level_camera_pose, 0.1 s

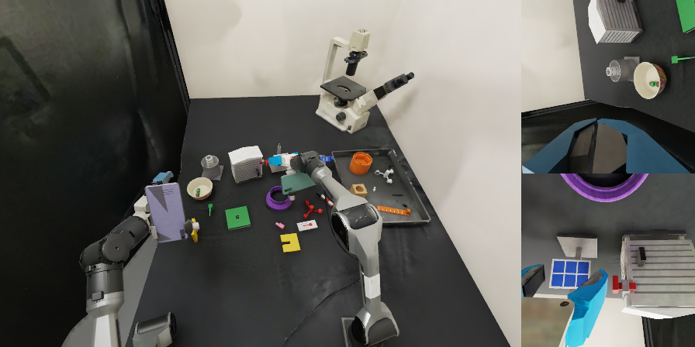R 83 767 750, -17 70 69, -97 -1 -23, 86. L -261 590 444, 17 47 87, -8 88 -47, 48. Camera 858, -1 75 66, 100 1 0
R521692438483570569403499477086 L435647361517547587492588453048

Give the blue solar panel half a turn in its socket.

R522690435483570569403499477088 L435647361517547587492588453049
